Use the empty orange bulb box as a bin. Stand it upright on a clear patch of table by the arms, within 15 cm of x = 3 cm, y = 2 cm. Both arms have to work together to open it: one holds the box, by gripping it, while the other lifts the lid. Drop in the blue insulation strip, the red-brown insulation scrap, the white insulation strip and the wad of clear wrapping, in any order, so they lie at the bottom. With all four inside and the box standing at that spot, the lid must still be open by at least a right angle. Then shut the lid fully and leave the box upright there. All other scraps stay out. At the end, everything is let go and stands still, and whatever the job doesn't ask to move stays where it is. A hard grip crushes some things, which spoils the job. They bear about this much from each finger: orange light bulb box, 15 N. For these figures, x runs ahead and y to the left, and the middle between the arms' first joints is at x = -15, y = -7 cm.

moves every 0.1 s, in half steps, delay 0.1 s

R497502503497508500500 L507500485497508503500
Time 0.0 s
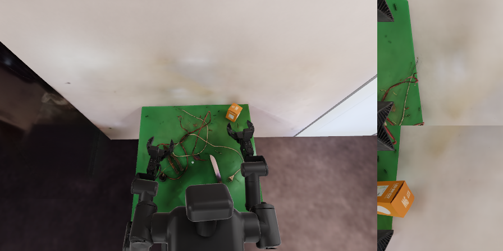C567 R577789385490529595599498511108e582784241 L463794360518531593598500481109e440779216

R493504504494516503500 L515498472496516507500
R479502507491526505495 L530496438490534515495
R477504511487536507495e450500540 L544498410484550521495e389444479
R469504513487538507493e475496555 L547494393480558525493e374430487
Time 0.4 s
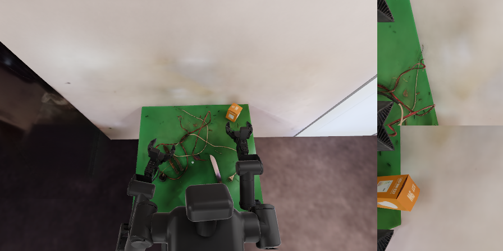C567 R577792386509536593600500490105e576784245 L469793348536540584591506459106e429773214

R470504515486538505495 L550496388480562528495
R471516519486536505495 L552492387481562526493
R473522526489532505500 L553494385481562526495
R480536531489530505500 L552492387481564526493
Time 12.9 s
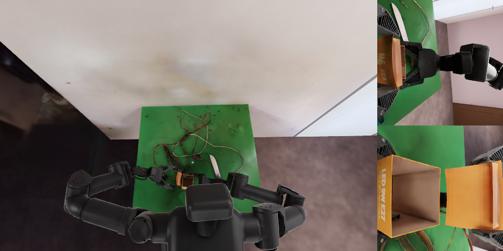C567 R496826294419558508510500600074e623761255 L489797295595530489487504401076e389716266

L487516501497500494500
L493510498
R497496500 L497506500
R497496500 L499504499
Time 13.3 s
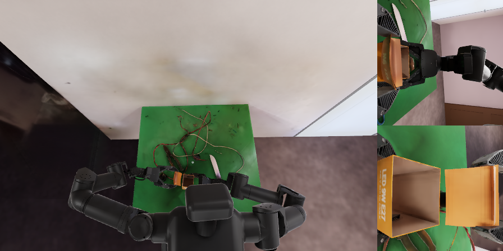C567 R496826294419558508510500600074e623761255 L487798295595527489487503401076e391719269

R497496500 L499504499
R497496500 L499504499
R499496499
R499496499
R497496500
R497496500
R497496500
hold
R497498500500500500525 L500500500500500500520
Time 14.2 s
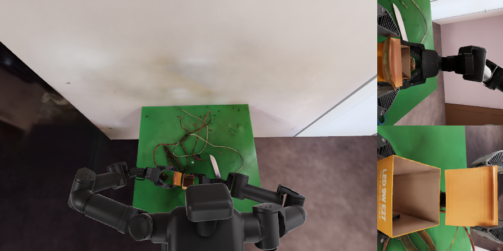C567 R496826294419558508510500600076e623761255 L487799295595528488487503401078e391719269

R497498500500500500525 L500500500500500500520
R504504499500500500521 L500496500501500499516
R507508499499500499509 L501496501501500499506
R524506496 L484490504
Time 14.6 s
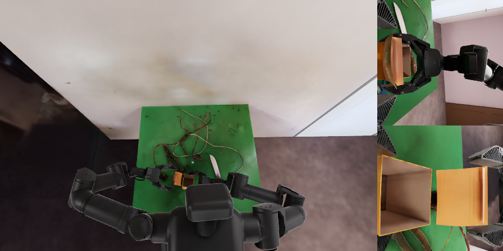C567 R496825294418557508510499600099e625759254 L486798294595528488486503401096e390719268

R537498495 L467484506
R569474494500500497500 L446480513
R596458491 L437480516
R607464522496508490495 L436490517501498510495
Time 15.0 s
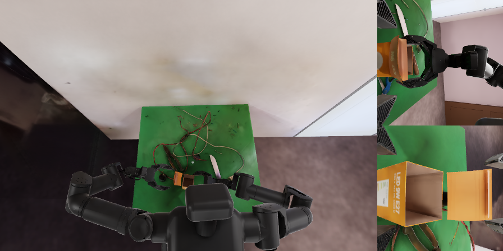C567 R510820293420559508511501599099e632751253 L476796295595529487486502401096e388717261

R605478552490516484495 L440500519501500518495
R594484587492522480495 L459498518501500518495
R593494605492526474490 L473500515501500516490
R585494615491528473490 L490496510504500507490
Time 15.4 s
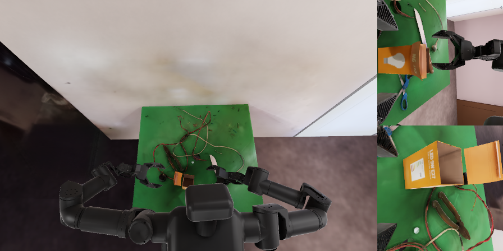C567 R527819306430570514525506597093e638741254 L468797297591540486485499401090e386716253

R585492618491528473490 L498494507504498502490
R584490619492526474490 L503494503501498499490
R584490619491526476490e474518548 L503496503501500499490
R584490619491528476490e465524556 L503496503501500499490
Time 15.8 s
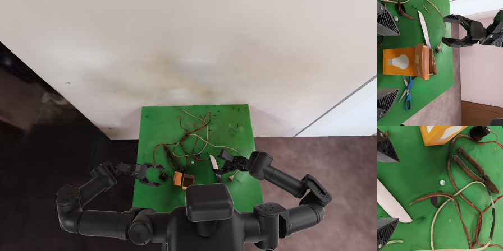C567 R548819331451585518546507588079e634742264 L468797298590541487486500401074e385716251

R580490618491528476490 L500498503500500500490
R578490616491528476490 L499498501500500500490
R580490618489528477490 L501498501500500500490
R581492613489528477490 L501498501500500500490
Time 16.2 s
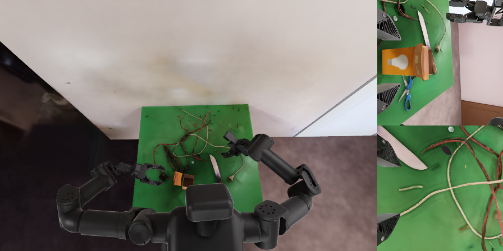C567 R565819353471594518564505577066e624742279 L467797298590541487486500401062e385716251

R584494613489528474490 L501498501500500500490
R576510605491526479490 L500498500500500500490
R569524598490526484490 L500498500500500500490
R559538573493524490490e444474557 L500500500500500500490
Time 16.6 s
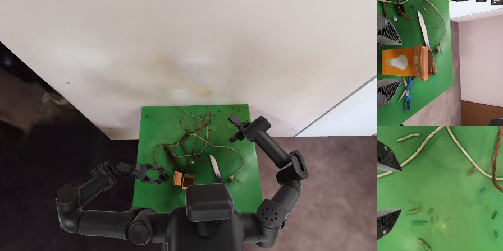C567 R580822372487598515577501563054e613739293 L467797298590541487486500401050e385716250

R547542560496520493490 L500500500500500500490
R536532538496512496490 L500500500500500500490
R519520523497508497490 L500500500500500500490
R511508512499504499490 L500500500500500500490
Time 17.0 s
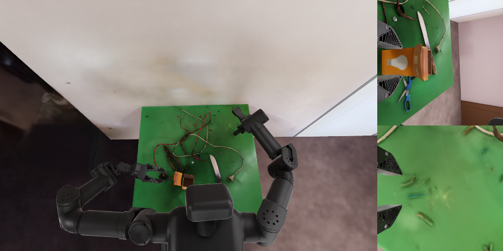C567 R586828379490599514583500556042e606736299 L467797298590541487486500401037e385716250

R503504503500500500490 L500500500500500500491
R501502501501500499490 L500500500500500500494
R503502500501500499490
R501502499500500500490
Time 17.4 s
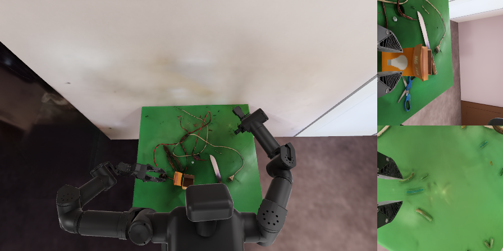C567 R586828380491599514583499556031e605736299 L467797298590541487486500401030e385716250

R501502499500500500490
R503502500500500500491
R503502500500500500494
hold
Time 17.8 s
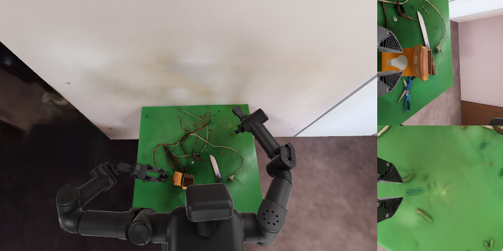C567 R586828380491599514582500557021e605736299 L467797298590541487486500401030e385716250

hold
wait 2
R499502501500510500500
R497504503500518500500
R487504504499532501504
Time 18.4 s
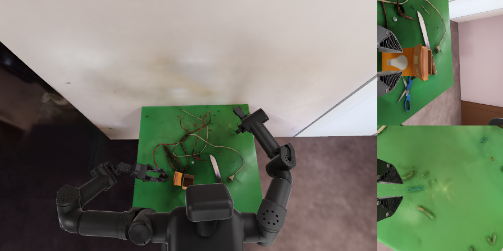C567 R587828380494599515588498548020e602738300 L467797298590541487486500401030e385716250

R486506505497544503500
R482508504498550504507
R482508504500550506505
R477510502498550507507e460506510
